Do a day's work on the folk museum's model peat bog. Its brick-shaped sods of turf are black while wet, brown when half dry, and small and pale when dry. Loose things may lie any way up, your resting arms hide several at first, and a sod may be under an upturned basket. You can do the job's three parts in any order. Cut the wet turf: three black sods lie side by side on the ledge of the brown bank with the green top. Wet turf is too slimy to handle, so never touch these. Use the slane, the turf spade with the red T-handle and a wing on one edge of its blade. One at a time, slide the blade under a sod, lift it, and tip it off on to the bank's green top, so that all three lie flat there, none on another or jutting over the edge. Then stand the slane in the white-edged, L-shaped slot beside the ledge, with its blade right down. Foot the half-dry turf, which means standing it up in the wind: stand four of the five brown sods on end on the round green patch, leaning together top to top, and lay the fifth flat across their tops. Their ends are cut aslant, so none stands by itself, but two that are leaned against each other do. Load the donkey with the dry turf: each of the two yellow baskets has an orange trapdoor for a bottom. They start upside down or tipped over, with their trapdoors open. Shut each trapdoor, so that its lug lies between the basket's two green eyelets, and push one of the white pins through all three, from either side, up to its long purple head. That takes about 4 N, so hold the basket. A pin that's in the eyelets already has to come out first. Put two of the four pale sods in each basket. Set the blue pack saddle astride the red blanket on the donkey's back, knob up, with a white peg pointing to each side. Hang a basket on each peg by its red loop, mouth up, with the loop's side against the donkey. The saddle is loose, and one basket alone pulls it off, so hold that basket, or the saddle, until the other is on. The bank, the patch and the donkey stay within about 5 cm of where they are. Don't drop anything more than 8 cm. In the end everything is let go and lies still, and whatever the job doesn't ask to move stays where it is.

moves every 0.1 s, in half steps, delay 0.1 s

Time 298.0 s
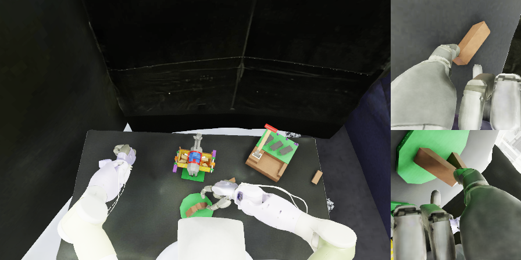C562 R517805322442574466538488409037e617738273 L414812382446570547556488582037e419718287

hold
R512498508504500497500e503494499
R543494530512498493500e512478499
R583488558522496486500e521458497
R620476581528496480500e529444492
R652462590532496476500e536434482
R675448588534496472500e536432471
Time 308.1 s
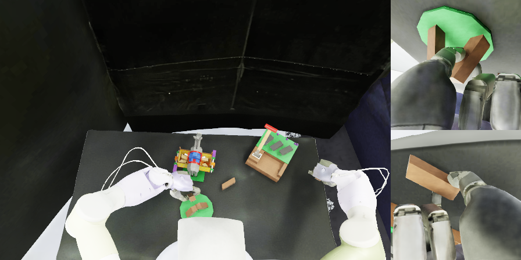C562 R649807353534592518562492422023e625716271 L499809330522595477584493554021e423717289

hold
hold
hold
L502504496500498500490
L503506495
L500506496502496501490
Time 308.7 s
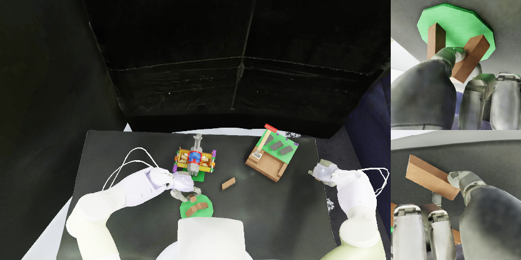C562 R649807353534592518562492422023e625716271 L499809329523594476584493554021e423717290

L499506497
L499506497500498500490
L501504498
L501504498500498500490
L502504496
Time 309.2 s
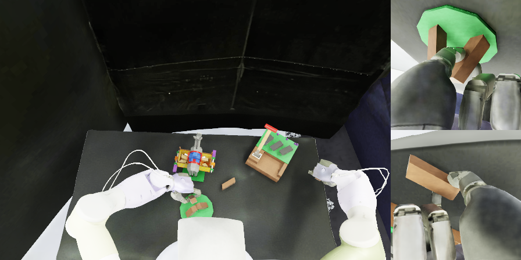C562 R649807353534592518562492422023e625716271 L500810328523595477583494556021e422718289

L502506496503498499490
L502506496
L500506496
hold
hold
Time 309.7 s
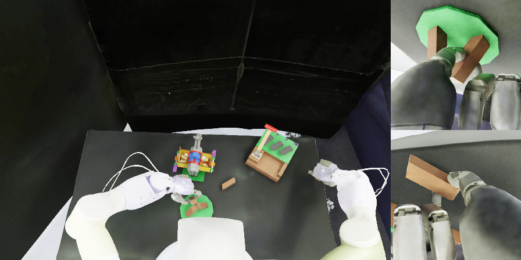C562 R649807353534592518562492422023e625716271 L500812327523595478582493556021e422718289

hold
hold
L499500502500498500522
L500500500500498500522
L500500500500500500514
hold
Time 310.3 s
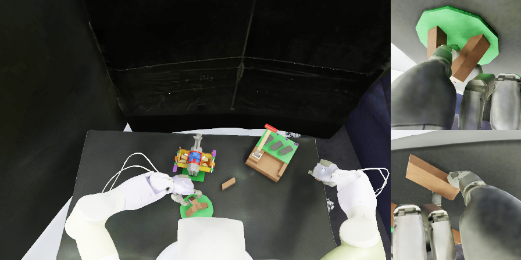C562 R649807353534592518562492422023e625716271 L500812327524595478582493557036e422718289

hold
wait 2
L499488502
L496478503
L493472505
L494472504
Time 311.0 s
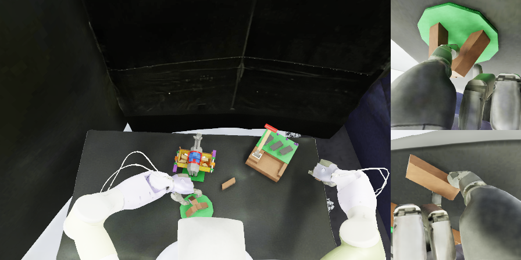C562 R649807353534592518562492422022e625716271 L499809328524595478582493557037e421717288

L496472505
L496484503
L499494502
hold
hold
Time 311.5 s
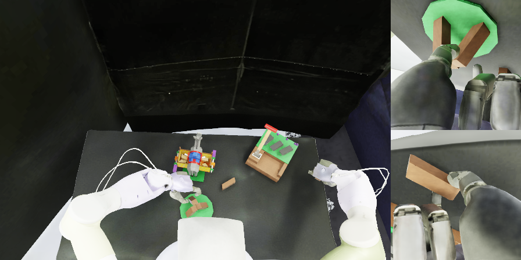C562 R649807353534592518562492422022e625716271 L499804328524595478582493557037e419714288

hold
R497496501e500496500
R490484506502498501490e499484502
R485466513502496501490e496470507
R484450514502494501490e494458508
R490440511e495448506
R498436504e495444502
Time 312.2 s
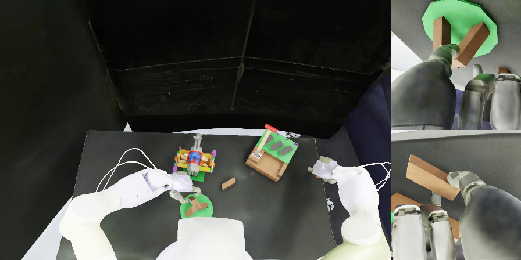C562 R646800355532593519564493424022e624709272 L499804328524595478582493557037e419714288

R508434497500502500490e495444497
R514440494500504500490e495450493
R515452492501504498490e495460491
R511470492e499474493
R505486498e499490497
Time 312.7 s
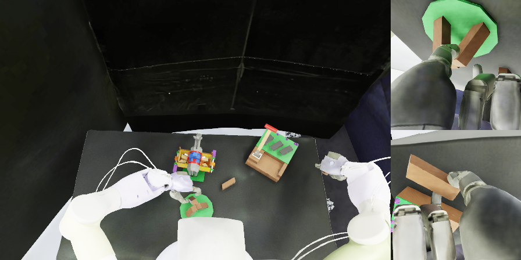C562 R649786353533593518562493422022e623697271 L499804328524595478582493557037e419714288

hold
hold
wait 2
R492504503501500503490e499502502
R472512506502502510490e501506503
R446520511505504518490e502512501
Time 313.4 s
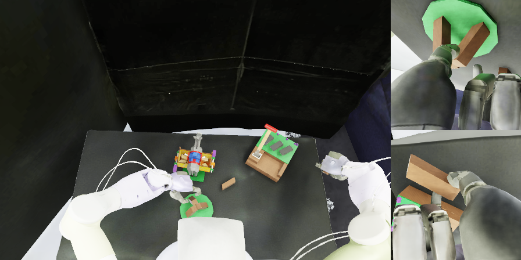C562 R647785353532593519562495422022e623696270 L499804328524595478582493557037e419714288

R421528515506506528490e504518500
R399532519509506536490e504524502
R379532519508510542490e505528503
R367526517508514551490e507532499
R359514515508518555490e508536497
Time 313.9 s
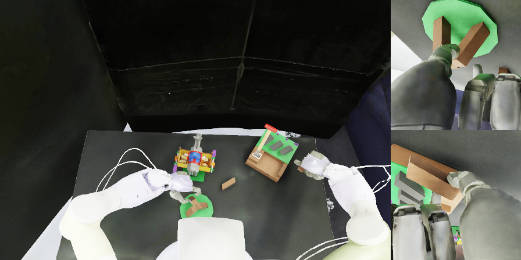C562 R621792358502597525554520418022e624702271 L499804328524595478582493557037e419714288

R357502514507520559490e507536495
R360488514502524563490e508540493
R369478509499528566490e510540489
R381464506496532567490e510538485
R395454504492534567490e511536481
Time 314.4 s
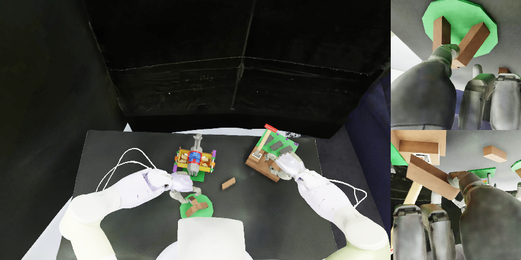C562 R583789362454582533515544411022e626712269 L499804328524595478582493557037e419714288

R412446502488534565490e511536477
R429442499484532564490e512532475
R445440493481532562490e511528472
R456442490477530560490e512526470
R465444485474528557490e511522470
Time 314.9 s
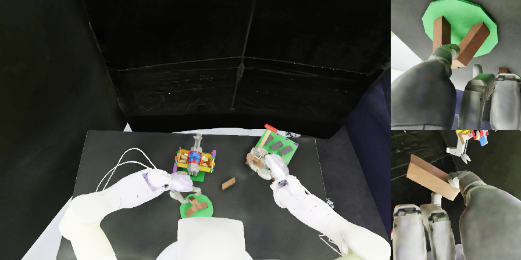C562 R562773362425550544464524410022e629720263 L499804328524595478582493557037e419714288

R471448481473524551490e511516470
R477450478473520547490e511512470
R480454472473516542490e511510470
R480460468474512539490e510506471
R481464466474508534490e509504473
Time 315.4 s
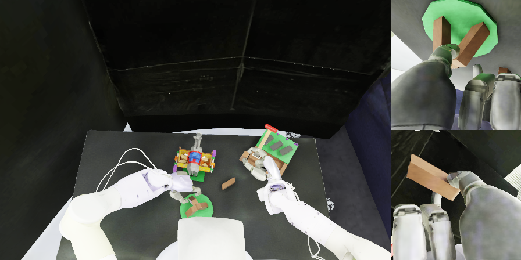C562 R554758357417525550445480419022e632724255 L499804328524595478582493557037e419714288

R481468466474506530490e508500475
R480474463477504524490e506498478
R481476466481502520490e505498480
R484482470483500516490e505498485
R486488475488500512490e503496488
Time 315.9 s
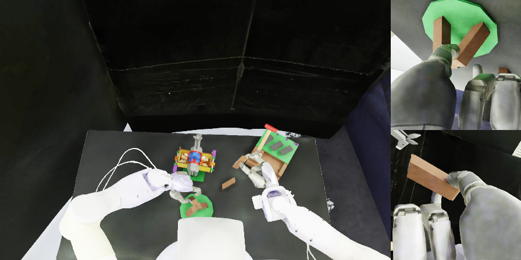C562 R549750348414514549451451428022e633724249 L499804328524595478582493557037e419714288

R489490481491500509490e502498492
R495494488494500504490e503498495
R498500495e501498498
hold
hold
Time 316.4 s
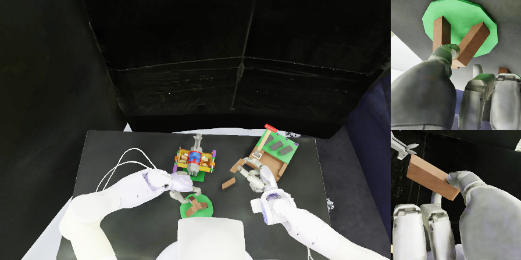C562 R547749344413513548453445431022e634724248 L499804328524595478582493557037e419714288

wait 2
R498502499499498502490e500502500
R490506497494498508490e498506504
R478512494487498514490e496514509
R465516490481496520490e493522510
R457520483475494528490e490530511
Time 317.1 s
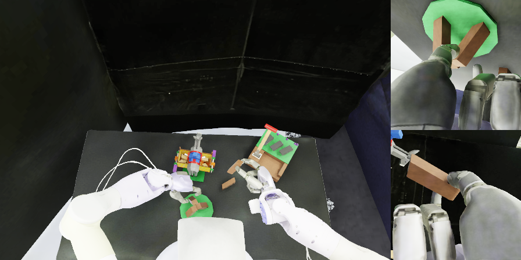C562 R544750343412510546459437434022e633726249 L499804328524595478582493557037e419714288

R451522478470492534490e488538510
R447520476465492540490e486546506
R446518474460494545490e483552503
R449514473458496549490e479556497
R455508473457496555490e478560487
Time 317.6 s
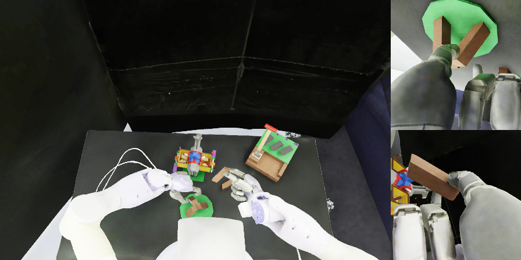C562 R531755338409490541490410458022e629737250 L499804328524595478582493557037e419714288

R463502475456498558490e476562477
R477498480455502560490e473562469
R491494487454504562490e471560459
R506494492456508563490e471556450
R521496497458512562490e470550443
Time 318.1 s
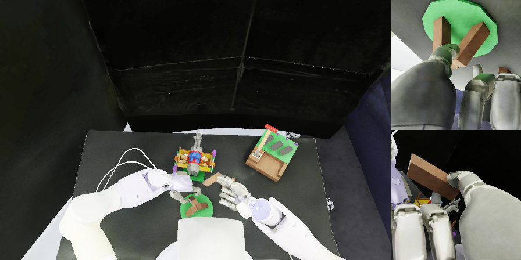C562 R525754333424462553543410497022e623752242 L499804328524595478582493557037e419714288

R539500502462516559490e471542437
R552504503463518558490e472534435
R562510506467520553490e472526435
R568514507473520547490e474520436
R568516502475520541490e477514442
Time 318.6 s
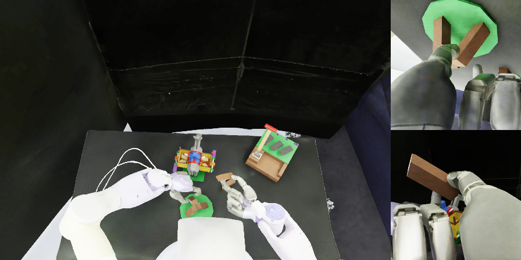C562 R538754334459451577584446511022e615762226 L499804328524595478582493557037e419714288

R564516500479518534490e481508448
R555516501485516526490e485504459
R543514499489512519490e488502470
R526508497493508510490e492500480
R510504498e497500492
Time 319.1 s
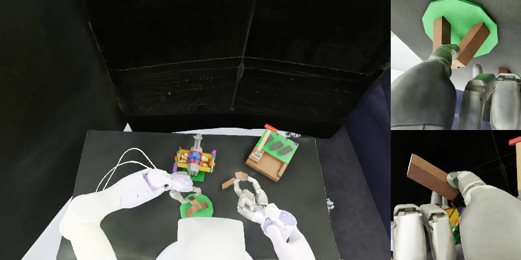C562 R552758334482456588595470505021e611764215 L499804328524595478582493557037e419714288

R502500501
hold
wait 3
L507486504e500498500
L530448511504502497500e495490497
L558396517512504495500e489478495
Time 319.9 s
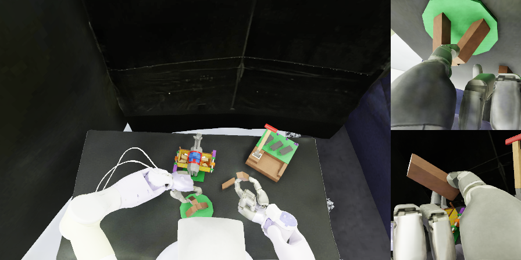C562 R553758334483457589596471504021e611764214 L501801329524595478582492557037e419713287

L571352519520506492500e485470490
L570322517526508493500e480466486
L559310507530508497500e481464484
L544312497534508499500e479466483
L528334489534506499500e482470482
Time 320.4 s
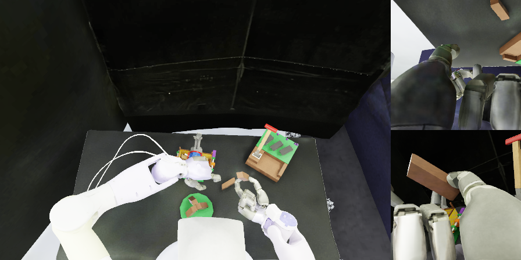C562 R553758334483457589596471504021e611764214 L518758331528596497585477547037e415705285

L513372486529502501500e485476486
L504424491520500501500e489486490
L502472496509500500500e495496496
hold
hold
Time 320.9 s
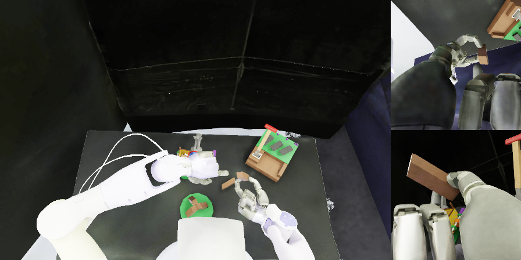C562 R553758334483457589596471504021e611764214 L521735329528595514586469540037e412701282

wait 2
L511506505506500501500e506500505
L542520514524502501500e526498519
L578528514543508499500e546496534
L597526503549514495500e557496539
L593516488544516493500e555498534
